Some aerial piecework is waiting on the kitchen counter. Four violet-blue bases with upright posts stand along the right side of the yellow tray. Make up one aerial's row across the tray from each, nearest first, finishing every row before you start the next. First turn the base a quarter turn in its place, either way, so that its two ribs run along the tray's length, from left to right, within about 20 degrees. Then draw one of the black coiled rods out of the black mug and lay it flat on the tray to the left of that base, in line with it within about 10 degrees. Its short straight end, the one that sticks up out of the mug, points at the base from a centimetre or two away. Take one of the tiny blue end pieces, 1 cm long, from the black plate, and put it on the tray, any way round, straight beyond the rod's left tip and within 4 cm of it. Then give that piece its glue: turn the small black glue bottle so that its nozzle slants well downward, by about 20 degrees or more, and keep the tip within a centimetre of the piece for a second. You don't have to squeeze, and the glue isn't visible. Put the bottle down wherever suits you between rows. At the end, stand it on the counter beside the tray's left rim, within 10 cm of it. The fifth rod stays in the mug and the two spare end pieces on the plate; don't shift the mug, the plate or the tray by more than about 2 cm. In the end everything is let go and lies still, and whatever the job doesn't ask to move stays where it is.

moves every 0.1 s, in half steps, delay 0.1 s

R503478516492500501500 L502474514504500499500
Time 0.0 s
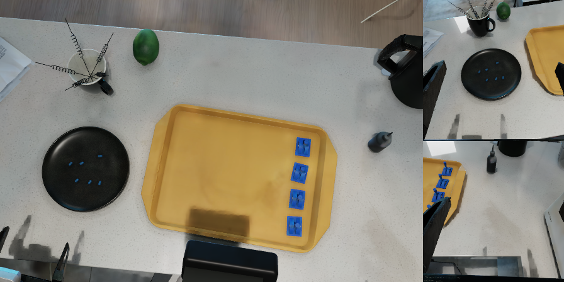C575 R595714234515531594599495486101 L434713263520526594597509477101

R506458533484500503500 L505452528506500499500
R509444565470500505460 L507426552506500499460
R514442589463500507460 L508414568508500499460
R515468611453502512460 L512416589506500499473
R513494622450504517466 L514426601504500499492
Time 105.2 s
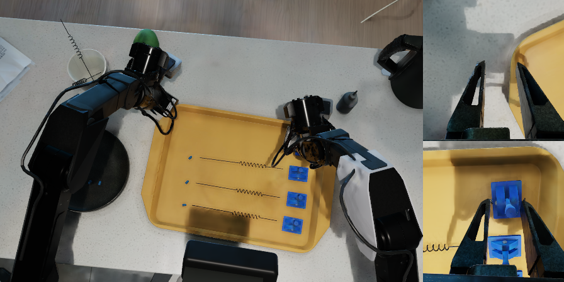C575 R560772321508595531597500474014 L481770346522593529582498443027

R506502499498500500487
R506502501500500500491
R506502501500500500491
R506500499498500500491
R506500499498484500491 L479484510512488500500
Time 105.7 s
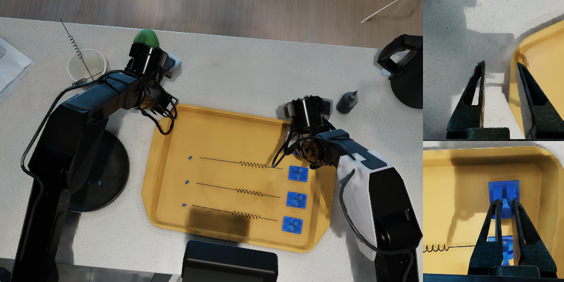C575 R561773321508595531597500474010 L481770346522593529582498443027

R504498499500466500491 L457468522523478502500
R504500499500448500491 L429442533535466504500
R504500497500436500491 L411422546547456502500
R506500499500430500491 L398410546553452503500
R508500501500428500491 L396408545553452503500
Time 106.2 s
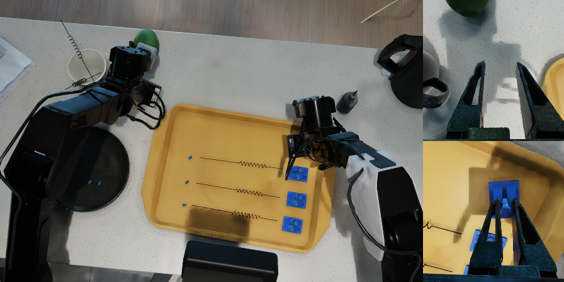C575 R560773320492595530597500526010 L465756356507578562595514473027

R509500503500428500491 L398414544553452503500
R509500503500430500491 L398418546553450503500
R507502503500430500491 L404434545553448503500
R506506501498430500491 L411448546553450503500
R505506503500438500491 L426476543547456502500
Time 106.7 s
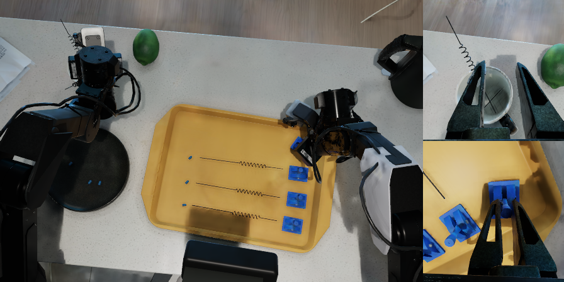C575 R560772319475595518558500582010 L441735368471539587595516525027

R505506505500446500491 L436498540541460501500
R505506503500462500491 L459508532529472501500
R505506503500476500491 L474512523518484501500
R504504501498488500525 L486506511508492501500
R502504502498498500525 L490500504
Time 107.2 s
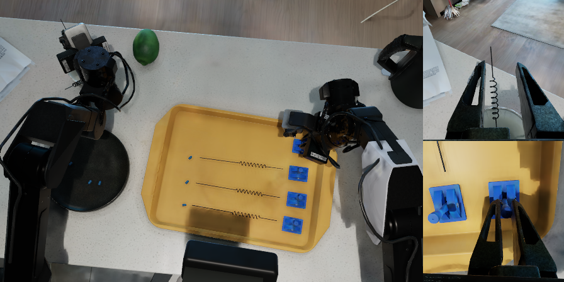C575 R560773320471595509529500596015 L432737374452521585588509547027

R502504502500500500519 L496498501
L496496501
L496496501
L498496500
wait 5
L490510510499500496500
L481522520501500492500
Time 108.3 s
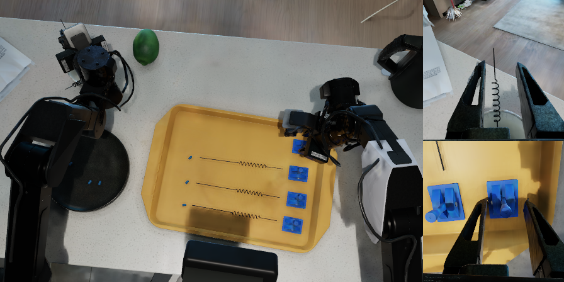C575 R560773320471595509529500596033 L431736375451521585587508548027

L472534527500498490491
L470548528497498492491
L479540522495498497495
L488526514
L497512507500500498481
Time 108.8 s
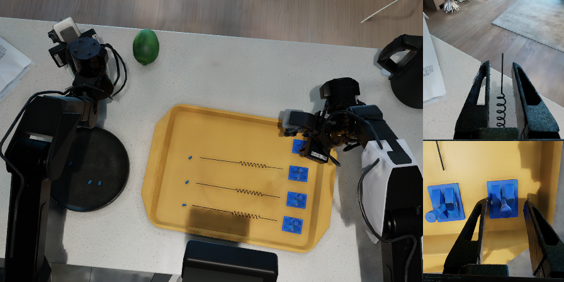C575 R560773320471595509529500596033 L425743380450523584586503550019

L500506502500502498481
L502506500500502500493
L502506500
L500506500
L502506500
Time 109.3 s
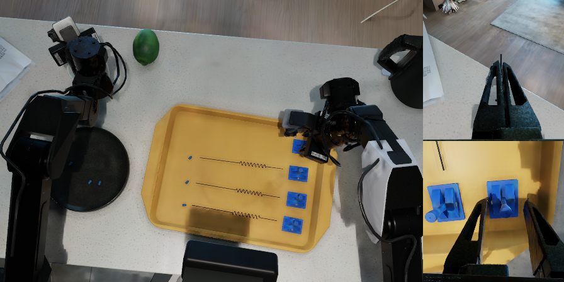C575 R560773320471595509529500596033 L425743381451523584587502550002

L500506498
L500506500
L499494504
L495484509
L489468518
L482450527
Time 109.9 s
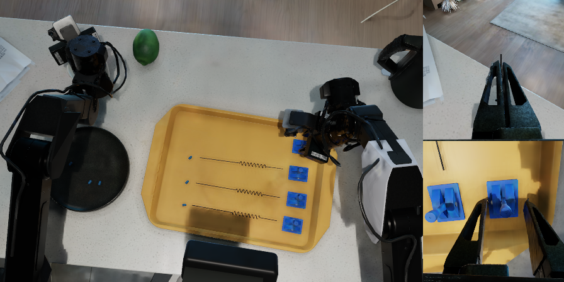C575 R560773320471595509529500596033 L425743382452525584587503549002

L478424536
L476410539
L482402534
L485400529
L490416522
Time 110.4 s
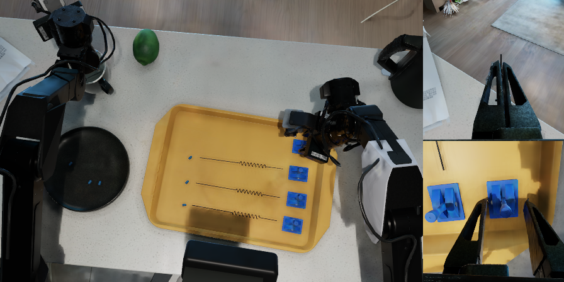C575 R560773320471595509529500596033 L421726390451525584587504549002

L493434516
L495464507
L496482503
L498492500
L500494500
